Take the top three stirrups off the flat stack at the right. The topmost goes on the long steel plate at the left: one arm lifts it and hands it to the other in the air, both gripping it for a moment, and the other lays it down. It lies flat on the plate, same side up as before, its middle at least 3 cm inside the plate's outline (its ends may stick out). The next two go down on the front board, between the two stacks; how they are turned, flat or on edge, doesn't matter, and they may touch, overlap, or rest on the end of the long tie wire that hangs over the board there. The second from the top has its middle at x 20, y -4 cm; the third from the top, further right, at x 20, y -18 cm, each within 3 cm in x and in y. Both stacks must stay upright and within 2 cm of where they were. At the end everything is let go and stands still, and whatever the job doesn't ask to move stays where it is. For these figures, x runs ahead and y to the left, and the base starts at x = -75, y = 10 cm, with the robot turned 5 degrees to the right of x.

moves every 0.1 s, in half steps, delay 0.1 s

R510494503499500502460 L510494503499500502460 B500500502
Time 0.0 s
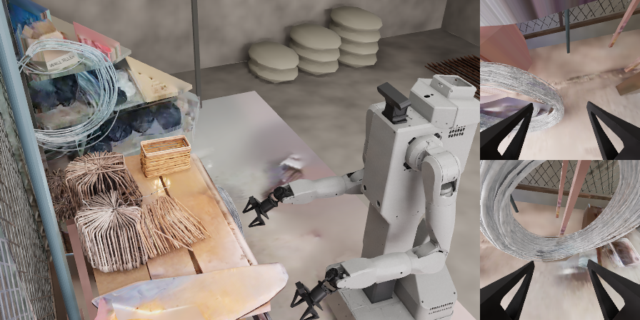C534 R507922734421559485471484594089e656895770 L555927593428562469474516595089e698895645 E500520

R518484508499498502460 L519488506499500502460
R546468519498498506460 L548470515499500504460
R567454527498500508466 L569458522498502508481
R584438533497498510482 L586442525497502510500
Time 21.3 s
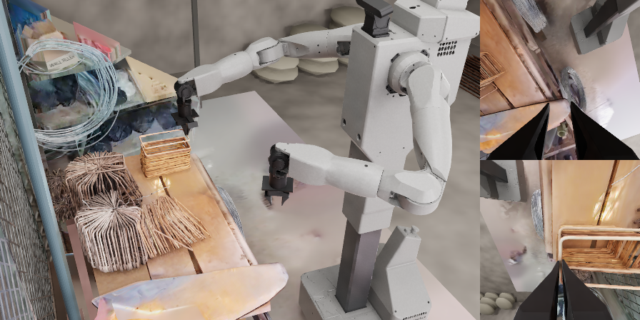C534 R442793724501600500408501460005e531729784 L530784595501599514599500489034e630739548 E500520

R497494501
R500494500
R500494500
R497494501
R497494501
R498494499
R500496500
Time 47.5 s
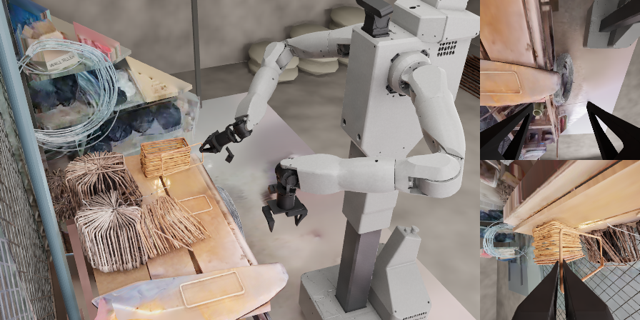C534 R456807714418556510479488403007e545740800 L534788569500600500595500530089e637718539 E500520

hold
R498506493497502497494
R495514488495504496494
R493534475488508490494
R494556460482512484494
R494562452473512479494
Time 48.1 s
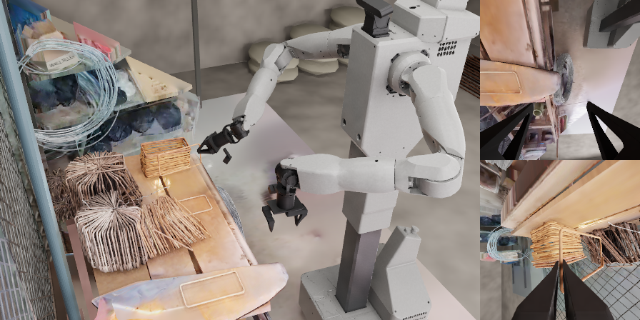C534 R453810711421560511472481406007e544742797 L534788569500600500595500530089e637718539 E500520

R499560451468510475494
R498544466464508474494
R497532476462506473494
R495526484462506473494
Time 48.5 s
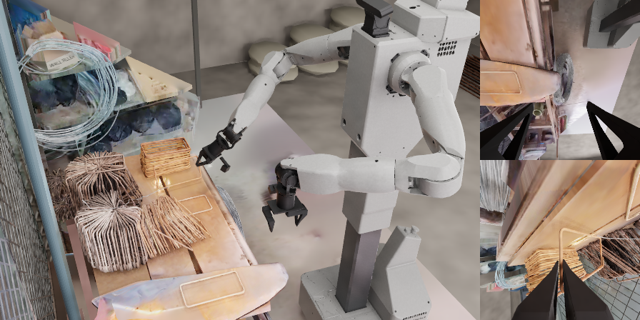C534 R453818703432573500463465414007e544747792 L535788569500600500595500530089e638718539 E500520

R494524486462506473494
R501530484462506475494
R506532481462504475494
R514538483462504473494
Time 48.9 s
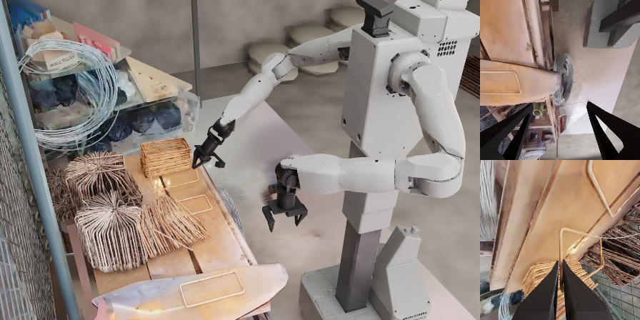C534 R449820699444580481452449428007e546750792 L535788569500600500595500530089e638718539 E500520

R516538484460504473494
R512532481461504477494e525534495
R514530481463504478494e523534493
R517532480468502482494
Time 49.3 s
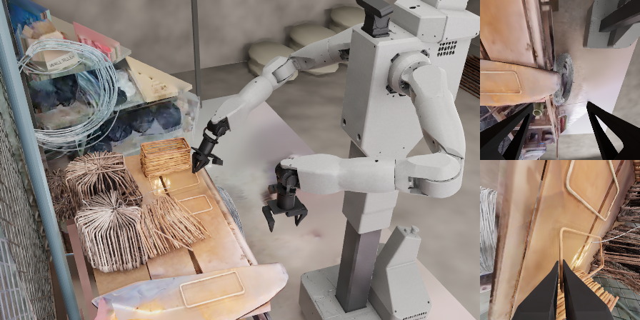C534 R449824696456580460441440446007e549755792 L535788569500600500595500530089e638718539 E500520

R520534483474500481494
R513522485478502485494
R509514486480502490494
R510512488488500492494
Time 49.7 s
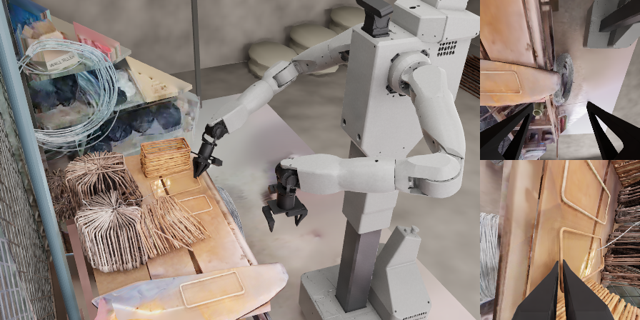C534 R451829694464576446433439458007e552759790 L535788569500600500595500530089e638718539 E500520

R509510490491500495494
R507504492495500496520
R506504494496498499520
R506502494496498499517
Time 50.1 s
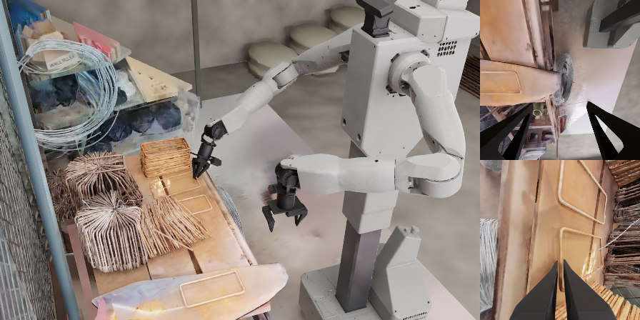C534 R451829693464575444432438460016e552760790 L535788569500600500595500530089e638718539 E500520

R508502494
R507502498
R503502499
hold
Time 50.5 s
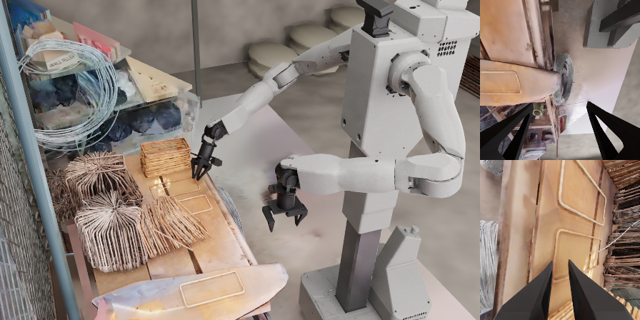C534 R452829693465574443432438461025e552760790 L535788569500600500595500530089e638718539 E500520

hold
hold
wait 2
R508490502
R516480503
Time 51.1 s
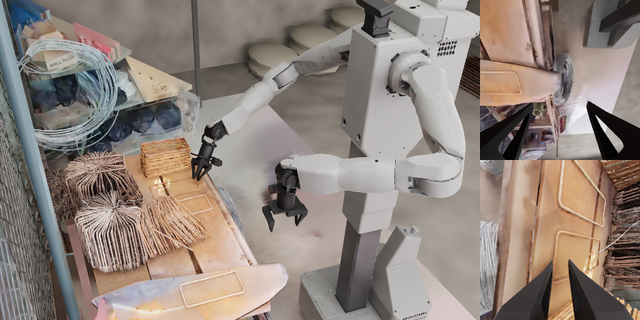C534 R452829692465574443432438461025e552760790 L535788569500600500595500530089e638718539 E500520

R534458506
R545440516
R560422523502500501540
R566414529503500499540
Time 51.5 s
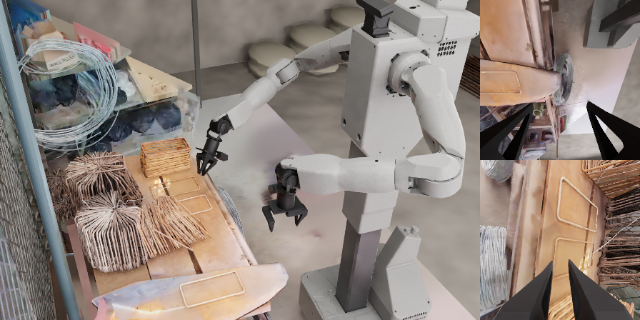C534 R459820692465573442433437461032e555757797 L535788569500600500595500530089e638718539 E500520

R571410527503500499540
R571410522502500501532
R567418519502500501520
R565426519502500501508
